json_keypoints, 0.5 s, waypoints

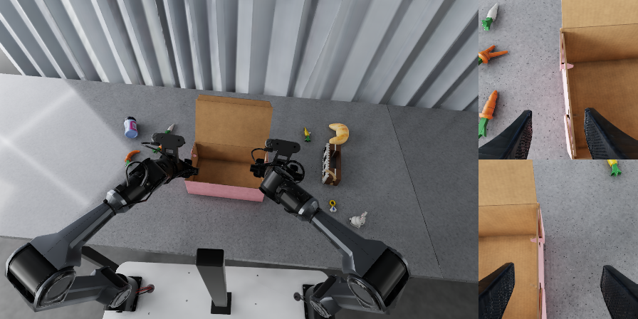R 333 -146 158, 67 -10 -73, -16 -99 -2, 70. L 340 145 146, 65 -7 -76, -13 -99 -3, 43. Camera -100 -31 834, 56 -1 -83, 3 -100 3
{"right": {"points": [252.6, -134.6, 245.9, 340.7, -101.6, 158.7, 326.1, -190.7, 157.1]}, "left": {"points": [261.9, 153.1, 236.9, 335.5, 114.0, 144.9, 343.9, 176.6, 146.8]}}

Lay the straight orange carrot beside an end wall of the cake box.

{"right": {"points": [321.2, -335.9, 220.1, 385.3, -295.8, 113.4, 368.1, -398.3, 115.1]}, "left": {"points": [314.6, 276.6, 177.8, 370.1, 223.1, 80.3, 391.7, 283.6, 80.7]}}
